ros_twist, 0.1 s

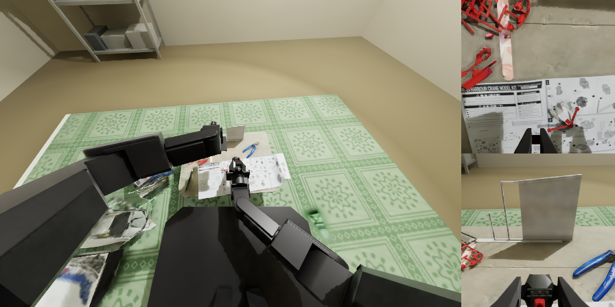R 501 0 96, 99 7 -15, 7 -100 -1, 26. L 530 93 119, 12 2 -99, 7 -100 -1, 6. Base. Camera 218 26 645, 50 0 -86, -1 -100 0

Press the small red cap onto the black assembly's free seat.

right_twist: {linear: {x: 0.000, y: 0.000, z: 0.000}, angular: {x: 0.00, y: 0.00, z: 0.00}}
right_gripper: {position: 0.013}
left_twist: {linear: {x: -0.043, y: -0.125, z: 0.078}, angular: {x: -0.04, y: 0.33, z: 0.02}}
left_gripper: {position: 0.000}
cmd_vel: {linear: {x: 0.000, y: 0.000}, angular: {z: 0.01}}
